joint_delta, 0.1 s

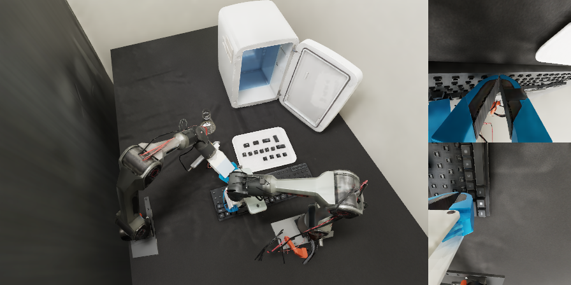R joints 60 91 -64 -4 66 -69, 89 -17 37, 4 -1 -100, -96 -26 -3, 3. L joints 35 114 -70 -51 61 93, 173 -75 31, -39 -55 -73, 64 -74 22, 0. Camera -135 26 955, 48 0 -88, -2 -100 -2

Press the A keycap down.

R506501517490480511499 L491519505511478496500
